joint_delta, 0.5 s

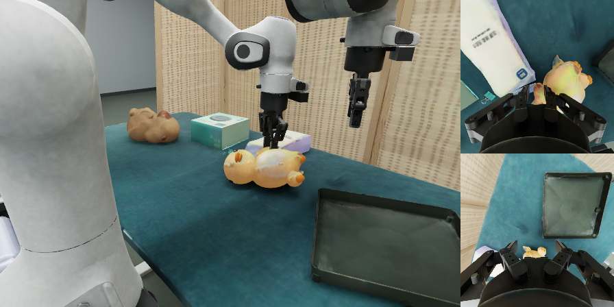R joints -13 11 1 -118 0 130 8, 568 -370 202, 0 0 -100, -90 -43 0, 85. L joints -17 40 -24 -94 20 129 -68, 543 -158 90, -2 1 -100, -44 -90 -1, 34. Camera -55 -596 364, 65 66 -38, 71 -70 0

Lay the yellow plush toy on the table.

L496504502505501511490466
